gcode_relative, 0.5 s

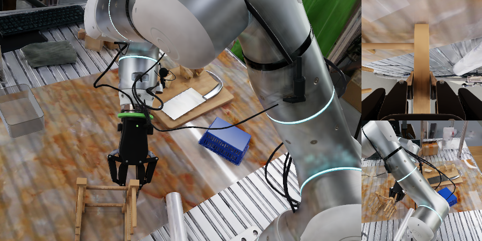R 305 189 85, -72 37 -59, -46 -89 0, 22. Camera -22 478 804, 47 -54 -70, -55 -80 24

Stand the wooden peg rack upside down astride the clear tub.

G91 G1 X9.0 Y1.7 Z23.0 A-0.8 B-1.5 C0.8 S0.2
